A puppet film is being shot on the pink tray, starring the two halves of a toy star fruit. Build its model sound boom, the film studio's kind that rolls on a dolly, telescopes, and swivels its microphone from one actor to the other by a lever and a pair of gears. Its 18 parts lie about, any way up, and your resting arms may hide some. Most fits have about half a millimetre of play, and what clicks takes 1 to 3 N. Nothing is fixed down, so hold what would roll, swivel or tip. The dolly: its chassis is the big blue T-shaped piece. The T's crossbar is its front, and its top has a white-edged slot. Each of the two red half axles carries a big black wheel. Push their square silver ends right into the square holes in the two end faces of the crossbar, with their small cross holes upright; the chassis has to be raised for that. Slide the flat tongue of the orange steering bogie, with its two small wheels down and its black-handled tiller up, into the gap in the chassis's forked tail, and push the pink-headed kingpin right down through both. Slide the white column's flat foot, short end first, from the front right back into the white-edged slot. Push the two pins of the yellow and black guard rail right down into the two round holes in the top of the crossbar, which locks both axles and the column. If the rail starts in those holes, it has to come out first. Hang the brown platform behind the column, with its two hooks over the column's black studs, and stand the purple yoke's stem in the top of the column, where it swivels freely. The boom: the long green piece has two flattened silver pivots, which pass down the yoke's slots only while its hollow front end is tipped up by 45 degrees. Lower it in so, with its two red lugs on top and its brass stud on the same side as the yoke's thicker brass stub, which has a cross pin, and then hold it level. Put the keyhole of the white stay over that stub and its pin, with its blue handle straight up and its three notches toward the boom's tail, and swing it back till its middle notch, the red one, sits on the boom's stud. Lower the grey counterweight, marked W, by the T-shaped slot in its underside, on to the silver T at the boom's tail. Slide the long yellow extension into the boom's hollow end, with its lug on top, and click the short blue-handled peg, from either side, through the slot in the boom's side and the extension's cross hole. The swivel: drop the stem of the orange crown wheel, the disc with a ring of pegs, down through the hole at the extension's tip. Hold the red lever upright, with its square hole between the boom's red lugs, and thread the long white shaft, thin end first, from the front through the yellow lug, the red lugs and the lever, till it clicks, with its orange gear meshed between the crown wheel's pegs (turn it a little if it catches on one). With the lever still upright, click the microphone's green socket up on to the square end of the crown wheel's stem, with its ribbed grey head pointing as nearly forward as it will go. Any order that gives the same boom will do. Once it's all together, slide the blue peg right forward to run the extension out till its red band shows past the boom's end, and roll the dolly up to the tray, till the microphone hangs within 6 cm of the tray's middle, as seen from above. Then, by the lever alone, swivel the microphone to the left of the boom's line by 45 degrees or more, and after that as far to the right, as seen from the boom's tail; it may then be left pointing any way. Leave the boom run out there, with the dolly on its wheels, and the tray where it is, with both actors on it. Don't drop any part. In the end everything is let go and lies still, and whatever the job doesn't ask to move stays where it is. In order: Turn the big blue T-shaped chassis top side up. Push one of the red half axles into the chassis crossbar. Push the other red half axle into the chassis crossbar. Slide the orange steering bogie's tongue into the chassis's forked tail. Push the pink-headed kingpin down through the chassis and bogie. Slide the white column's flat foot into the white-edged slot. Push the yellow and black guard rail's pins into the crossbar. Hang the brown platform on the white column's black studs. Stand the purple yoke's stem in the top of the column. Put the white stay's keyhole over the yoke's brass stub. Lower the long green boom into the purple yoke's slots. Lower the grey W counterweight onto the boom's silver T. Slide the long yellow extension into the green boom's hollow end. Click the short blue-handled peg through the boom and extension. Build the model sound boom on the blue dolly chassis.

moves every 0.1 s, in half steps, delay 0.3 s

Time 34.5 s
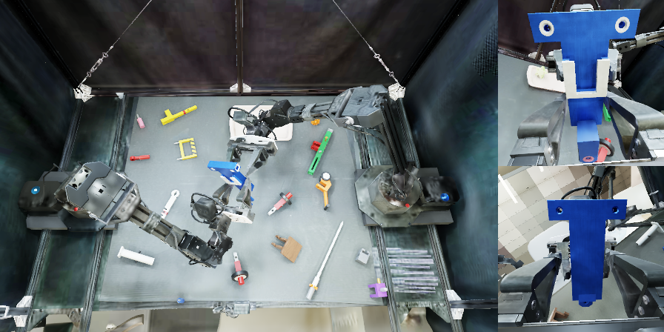C566 R490694333456482412419550530054 L494702334532496595581449471044

R505510519
R507510520
R507510520
R505512519
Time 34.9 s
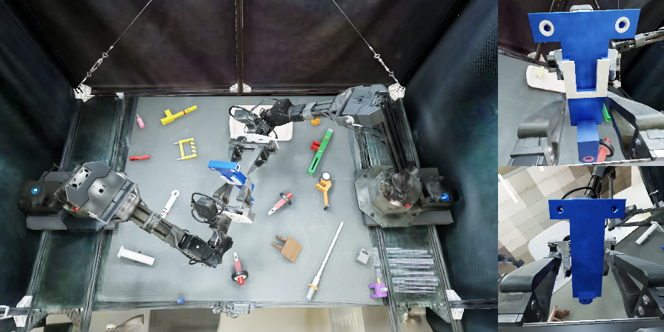C566 R491694334456482412419550530054 L494702334532495595581449470044

R504512517
R504512517
R502514512
R500512511
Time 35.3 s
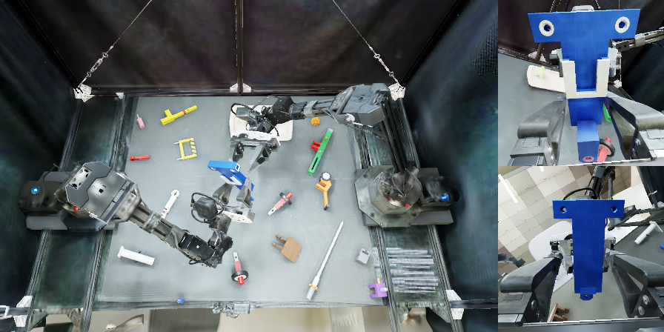C566 R492694336456482412419550530054 L494702334532496595581449471044

R499512508 L499496497
R497512507
R498512506
R499510508
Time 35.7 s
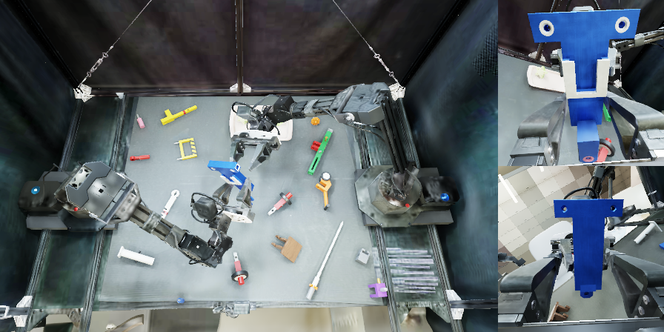C566 R493694337456482412419550530054 L494702334532496595581449471044

R498508506
R498504506
hold
hold
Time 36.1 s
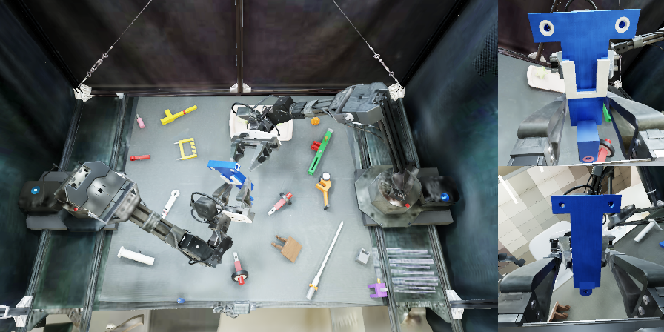C566 R493695337456482412419550530054 L494702334531496595581449471044

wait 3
L502508490491500505490
L502518479482502507490
L503514482482502505490
L506512476473502506490
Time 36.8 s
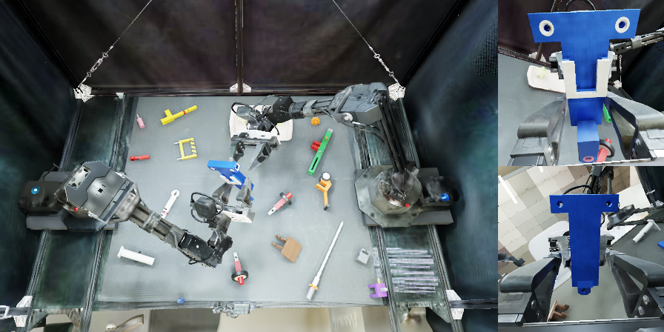C566 R492695338456482412419550530054 L494702334531496595581449471044

L507516475464502508490
R512506498 L510512478468502508490
R521514496505498498500 L508506482479502504490
R530518496506498496500 L508504486484502502490
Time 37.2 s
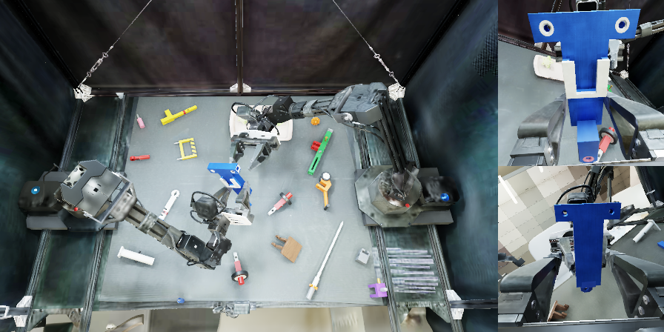C566 R492695338456482412419550530054 L493705331531510595584451478044

R532518496508500497500 L508502486487502501490
R533512495508500497500 L510502487487502501490
R533510495508500497500 L510502487486502503490
R535510495508500497500 L510500487487502501490
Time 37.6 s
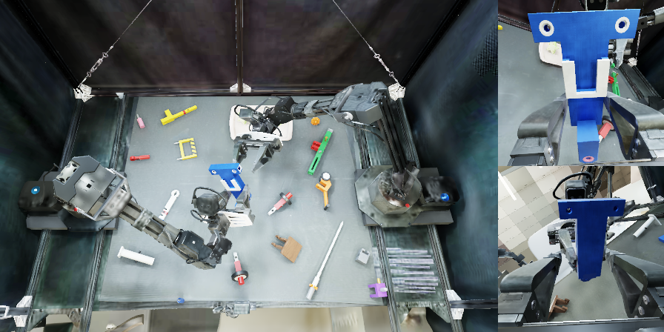C566 R495699338456485411419550531054 L493707329530523593586452484044

R533512495508500497500 L510500487487502501490
R533512495515502496480 L509504484481502503490
R535512494521502492480 L510506482476502505490
R534514493524500491488 L511506481474500504490
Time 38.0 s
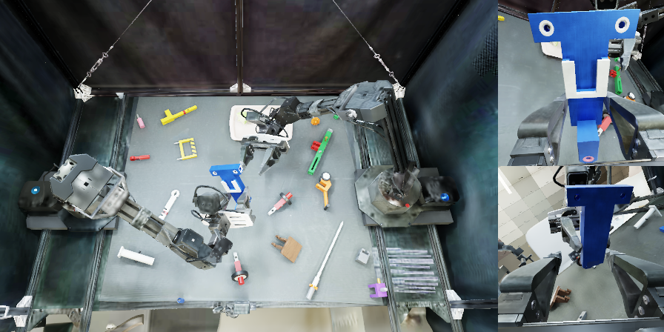C566 R500702337456489411420550533054 L493708328530530591587453487044

R530512496521500492500 L511506485477500503490
R526512496528500490500 L511510485471500507490
R524512495536500487500 L510514482461500509490
R523512497542500483500 L510516478454498511490
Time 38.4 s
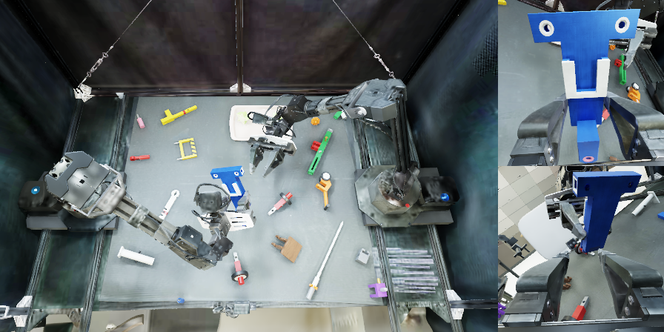C566 R505705337456501410422549539035 L493710324528542586589455492044

R526512496545500482500 L511516474454500511490
R525512493544500484500 L513516475452498510490
R523512492544500484500 L515516471452500510490
R524514491545500482500 L514514473452498510490
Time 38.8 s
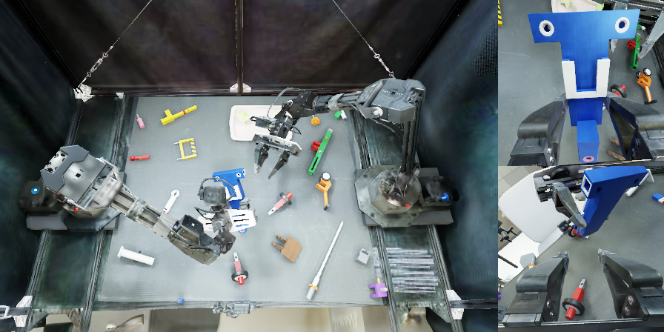C566 R509707337456524413426545550035 L492714321524561575592462501044

R524516489545500482500 L514514473452498510490
R524516491544500484500 L515514471452498510490
R523516492544498484500 L515512471453498508490
R523516492545498482500 L515510470451498507490
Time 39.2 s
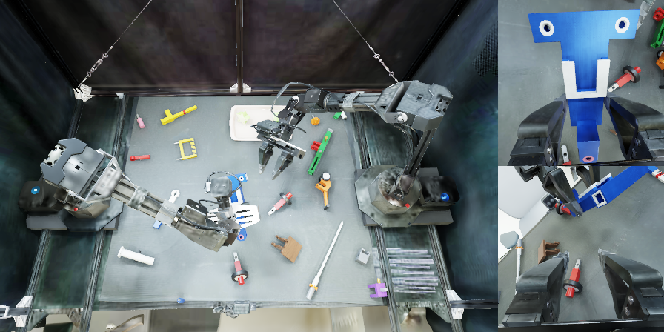C566 R512709337459551424430537562035 L492718316517581556596473511044

R523516492545498482500 L515510470451496507490
R525516493544500484500 L518512469450496509490
R524516495544498484500 L519514471452496510490
R521516496544500484500 L517522470459496509490
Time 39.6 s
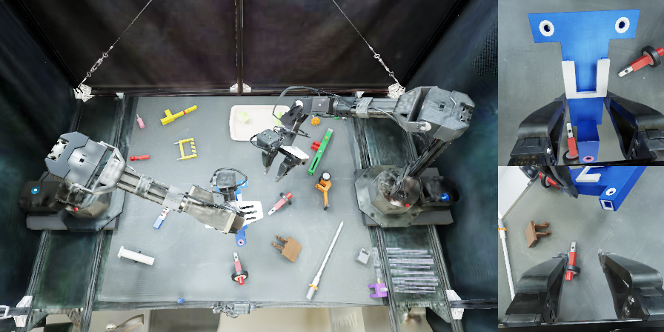C566 R515711337466573440434526570035 L492721311508594533598485517044

R521516496546498485500 L515530470466496509490
R516510498532498492500 L515524476478498506490
R521514496520498493500 L514516487488496502490
R524518500513500495500 L514510493494496498490
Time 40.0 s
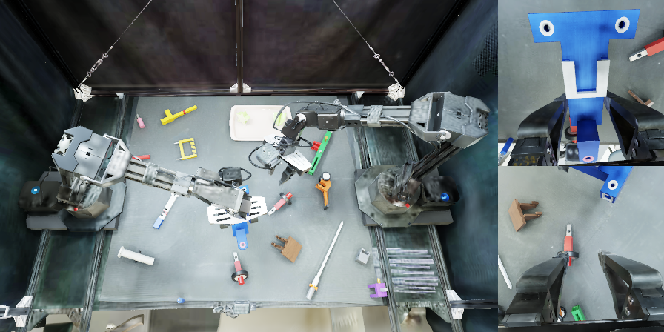C566 R518713337473587459436516575035 L492722307503599510598495520044

R528520495512500497500 L514508497
R530520491511500496500 L512510498
R529520493511500496500 L512510498
R527520494509500495500 L511508500
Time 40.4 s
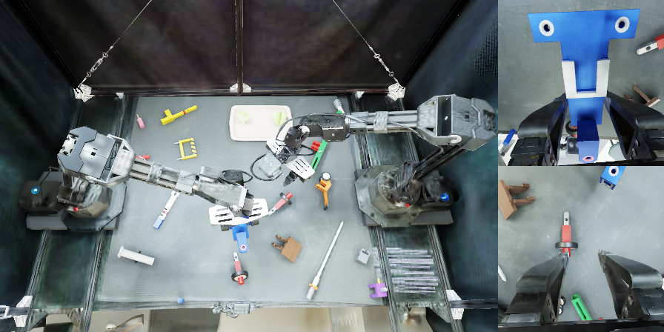C566 R522716337478594473436506576035 L492724305500600502598499520044

R524518495509500495500 L508504501
R520516493508500497500 L506502502
R520516493508500497500 L504500502
R515512496
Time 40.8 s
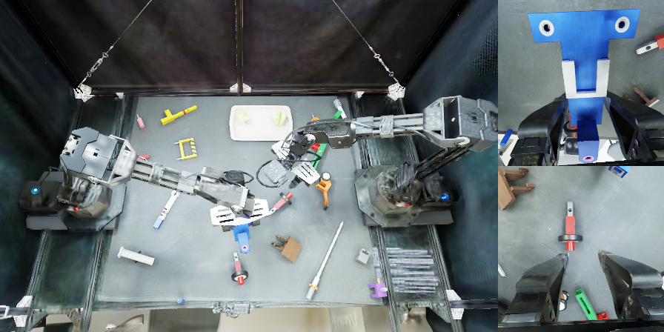C566 R526718336480596479435503576035 L493725304500600501598499521044

R513512495
R513514495
R513516495
R511516494503502499500
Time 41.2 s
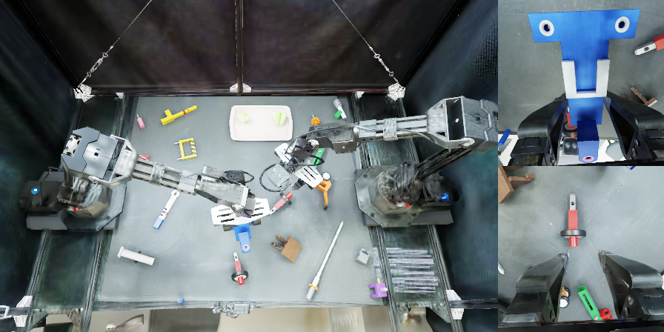C566 R529720336481597482435501576035 L494725305501600501598499521044

R511514494
R512514492
R511514494
R511512494503500499500
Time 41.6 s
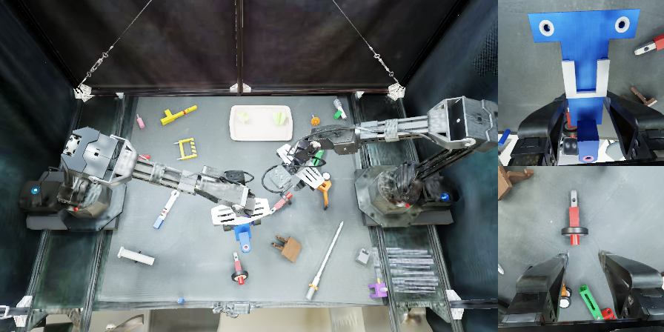C566 R530721336481597483436501577035 L494725305501600501598499521044

R511514494
R511514494
R513514495
R511514494503500499500
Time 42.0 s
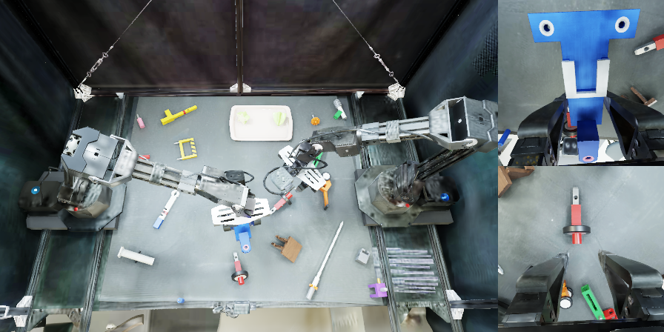C566 R532723336481597484436500577035 L494725305501600501598499521044

R511514494
R509512493
R509510495
R506506496
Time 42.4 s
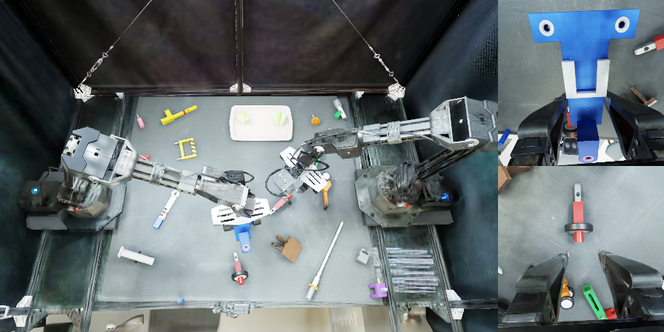C566 R533724335482597485436499577035 L494725305501600501598499521044

R506506496
R503506497
R504508495
R503506497
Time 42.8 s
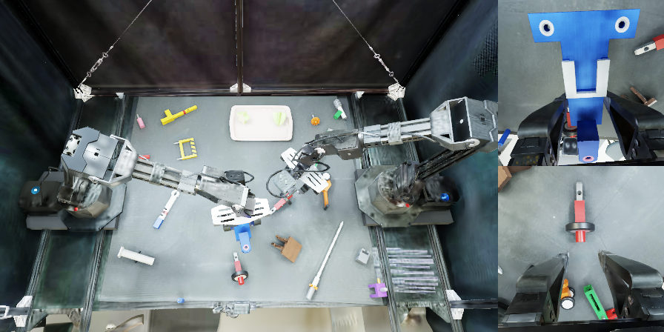C566 R533725335482597486436499577035 L494725305501600501598499521044

R503504497
hold
hold
hold
hold
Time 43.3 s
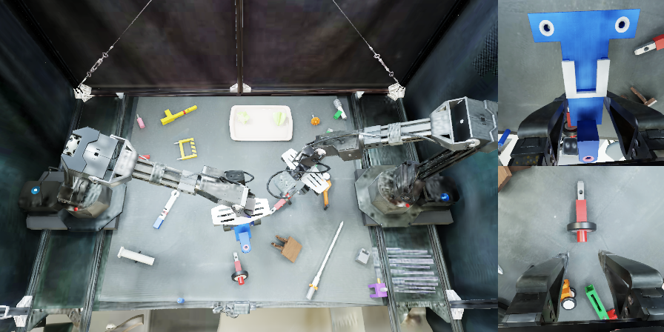C566 R534725335482597486436499577035 L494725305501600501598499521044

R501512498
R499520497501500498500
R498524495
R500526496
R500524496
R499520497
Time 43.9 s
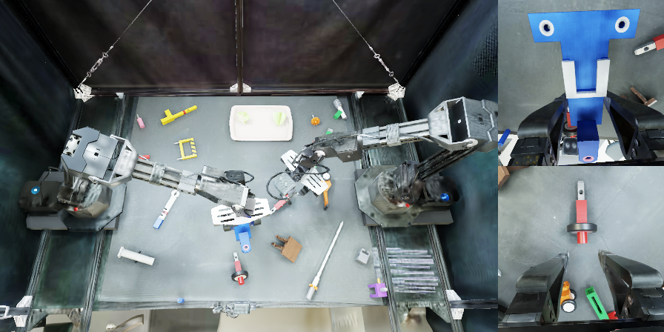C566 R534727335482597486436499577035 L494725305501600501598499521044

R500518496
R499518497499500497500
R500516496
R501512498
